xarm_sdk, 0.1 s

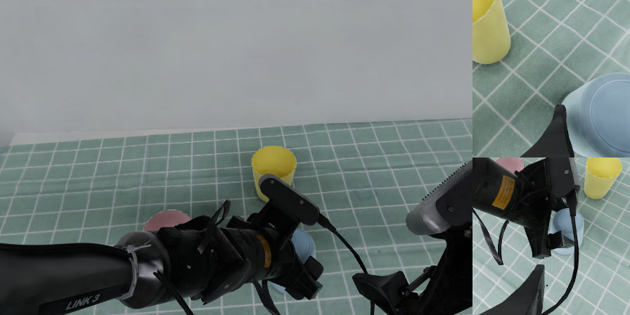R 225 -121 205, 55 43 -72, 61 -79 0, 99. L 306 -28 66, 44 -46 -77, -72 -69 0, 69. Camera 23 36 575, 68 2 -73, -1 -100 -4
right.set_servo_cartesian([224.6, -121.2, 205.4, -179.8, -43.9, 37.6])
right.set_gripper_position(838)
left.set_servo_cartesian([305.7, -27.7, 65.8, -179.9, -39.4, -46.5])
left.set_gripper_position(588)

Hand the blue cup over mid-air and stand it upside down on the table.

right.set_servo_cartesian([224.8, -121.4, 205.3, -179.8, -43.9, 37.7])
right.set_gripper_position(842)
left.set_servo_cartesian([303.8, -25.0, 75.3, -180.1, -39.8, -46.5])
left.set_gripper_position(777)
